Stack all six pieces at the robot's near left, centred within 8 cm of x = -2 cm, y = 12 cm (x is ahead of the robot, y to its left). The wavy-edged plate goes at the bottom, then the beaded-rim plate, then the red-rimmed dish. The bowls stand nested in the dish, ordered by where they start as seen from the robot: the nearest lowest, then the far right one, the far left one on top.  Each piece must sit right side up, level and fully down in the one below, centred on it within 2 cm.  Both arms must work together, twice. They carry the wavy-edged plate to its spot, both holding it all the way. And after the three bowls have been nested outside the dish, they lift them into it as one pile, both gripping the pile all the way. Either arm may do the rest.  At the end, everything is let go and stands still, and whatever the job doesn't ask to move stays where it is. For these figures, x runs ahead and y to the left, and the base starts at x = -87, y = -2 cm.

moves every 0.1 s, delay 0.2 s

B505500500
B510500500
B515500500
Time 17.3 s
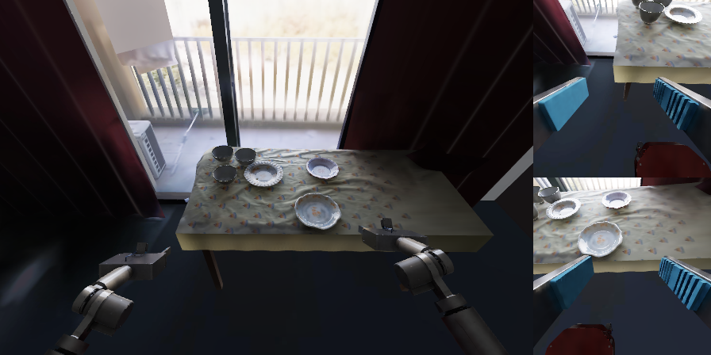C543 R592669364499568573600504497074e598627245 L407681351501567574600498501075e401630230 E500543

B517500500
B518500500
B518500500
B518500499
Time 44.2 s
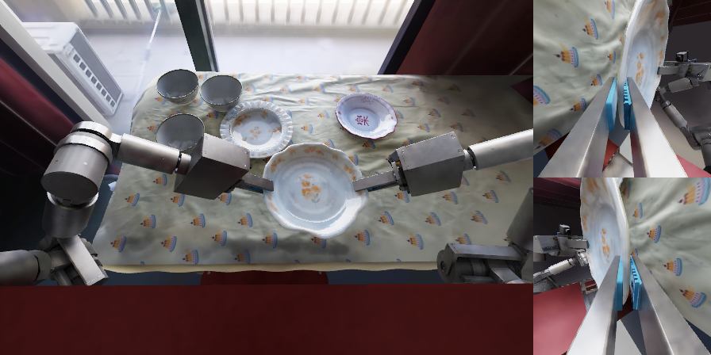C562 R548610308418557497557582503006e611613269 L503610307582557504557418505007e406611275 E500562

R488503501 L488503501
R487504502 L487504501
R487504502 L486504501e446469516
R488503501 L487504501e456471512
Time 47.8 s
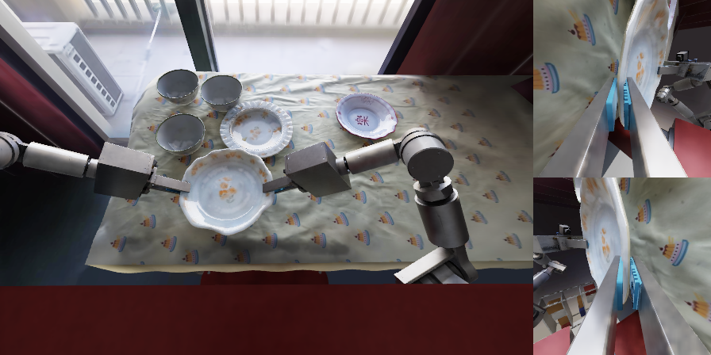C562 R501623312418557497557582503006e589615269 L455623311582557504557418505007e347573263 E500562

R493502501 L493502500
R493501501e505498504 L493502500
R493501501e506498505 L494501500
R495502501 L495501500
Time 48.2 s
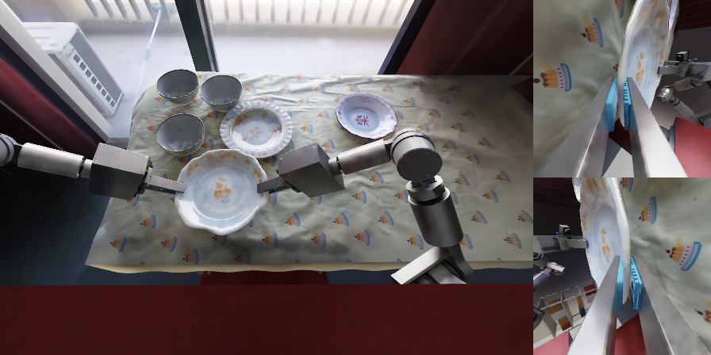C562 R497623312418557497557582503006e587615269 L452623311582557504557418505007e346571262 E500562

R497501500 L497501500e498493501
R497501500 L498501500e498492502
R496501501 L497501500
R496501501e505498505 L496501500
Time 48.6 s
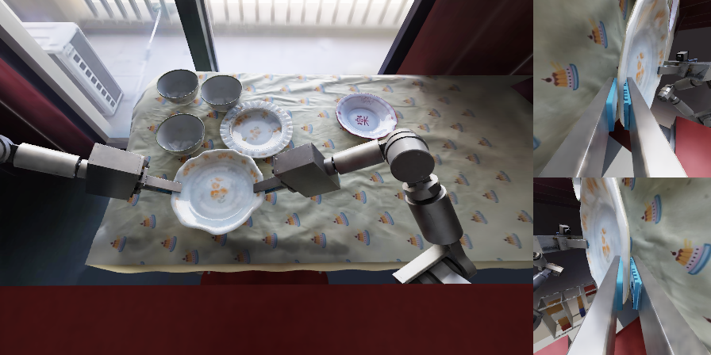C562 R496624312418557497557582503006e588614270 L450624311582557504557418505007e345570262 E500562

R496501500e507498505 L496501500
R496501500 L497501500
R496501501 L497501500
R497501501 L497501500
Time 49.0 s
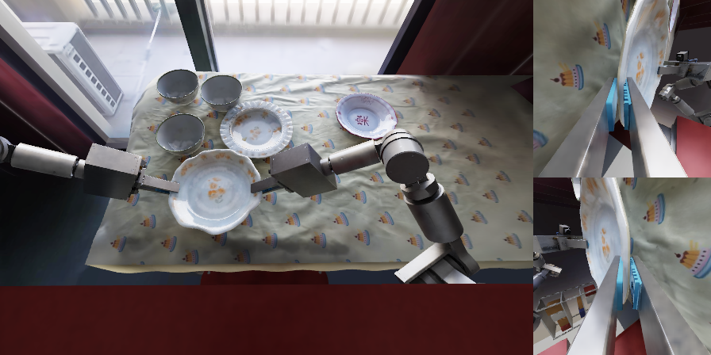C562 R494624313418557497557582503006e589614271 L448624312582558504557418505007e345568261 E500562

R496501500 L497501500
R496500500 L496501500e498492501
R496500501e504498504 L497501500e498491501
R496501501e505498505 L497500500
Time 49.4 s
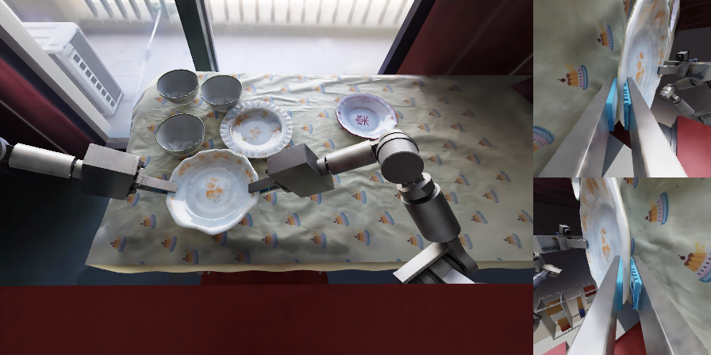C562 R492625313418557497557582503006e589613272 L447625312582557504557418505007e344568261 E500562

R497501501 L497500500
R498501500 L498501500
hold
hold
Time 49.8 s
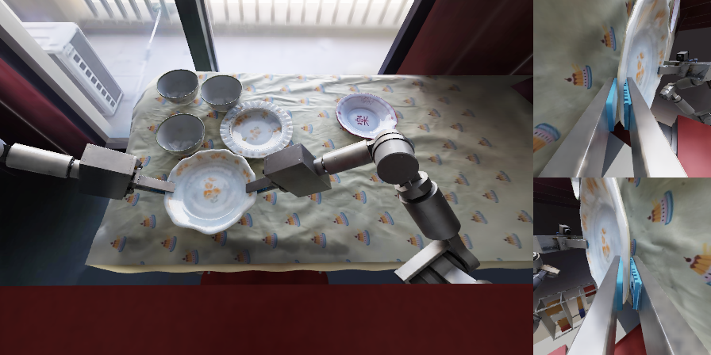C562 R491625313418557497557582503006e589613273 L445625312582558504557418505007e344566261 E500562

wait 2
R499506500 L500506498501501500494
R499512501 L500512498
R500512500 L500512498
R500511500 L500512498
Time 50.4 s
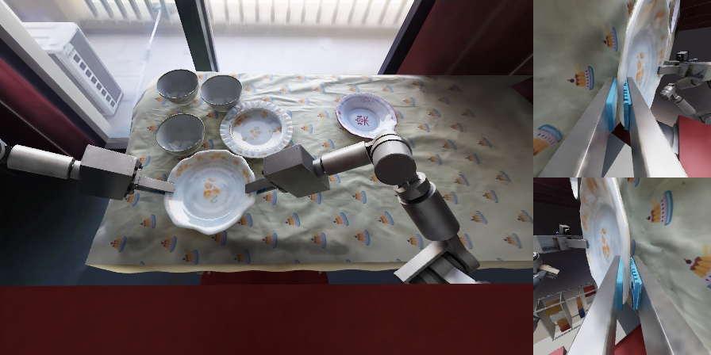C562 R491627313418557497557582503006e589613272 L445627312582558504557418504007e344566261 E500562

R500513500 L500513499
R500513500 L501514500
R500511500 L501512500
R500509500 L500509499
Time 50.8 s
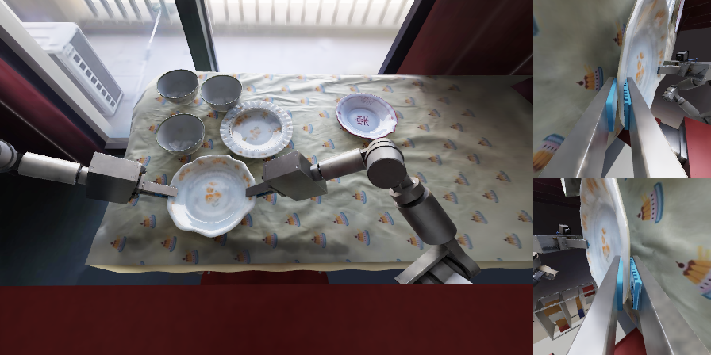C562 R491632313418557497557582503006e590614270 L445632312582557504557418504007e345569261 E500562

R500507500 L500508499
R499506500e505500501 L500507499
R499504500e506499502 L500503500e500498503
R500501500 Le500496503
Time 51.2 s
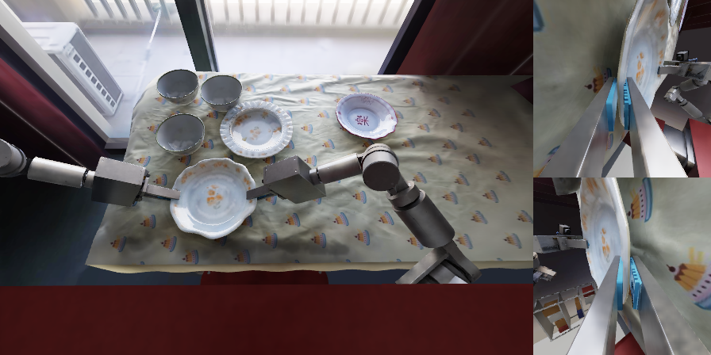C562 R491636313418557497557582503006e590615269 L445636312582557504557418504007e345572261 E500562

R500499500499501499514 L501500499501501500514
R500499500499501499511 L501500499501501500510
R500499500501500500510 L500500500499500500510
R501500500501500500507 L499499500499500500507
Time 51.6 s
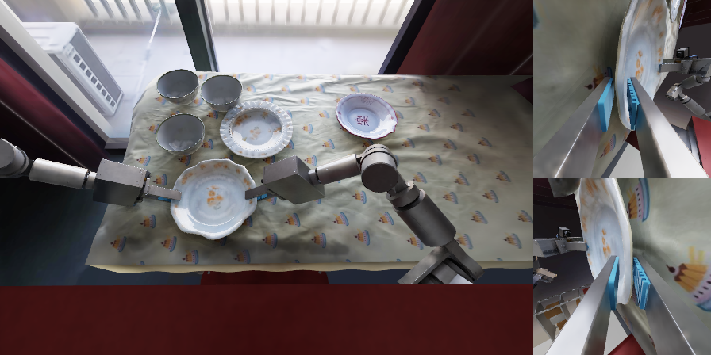C562 R490636313418558497558582501017e592614269 L446636311582557504557418501016e345571262 E500562

R506497500 L493496500
R512493500 L488493499
R514491500 L487491500
R513490501 L487491500
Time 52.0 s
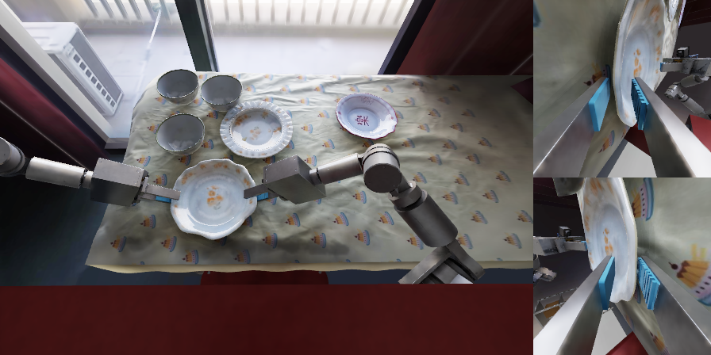C562 R491635313418557497557582502024e592614270 L444635311582557503557418501024e345570261 E500562

R509489501 L491488500
R505487500 L495487500
R503486502 L500487502500499501500
R503487505501500499500 L502487503500498502500
